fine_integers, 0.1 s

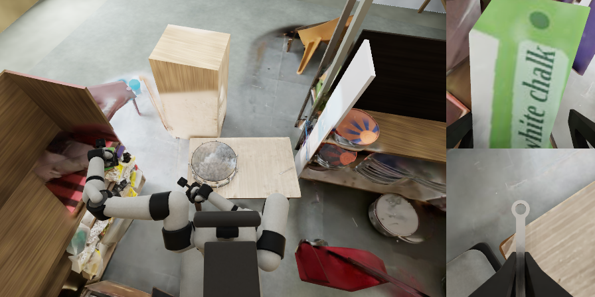R 307 185 51, 27 42 -87, 84 -54 -1, 7. L 410 602 228, 34 26 -90, 30 -94 -16, 74. Camera -158 27 1344, 51 -2 -86, -1 -100 2
30728,18489,5061,-24732,-13435,-6559,658,41044,60244,22786,-28445,-3945,-5576,7429

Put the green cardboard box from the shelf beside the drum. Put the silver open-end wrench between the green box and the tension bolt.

31204,17580,6881,-24961,-13093,-6670,0,40996,59108,22960,-28509,-3395,-5717,3292
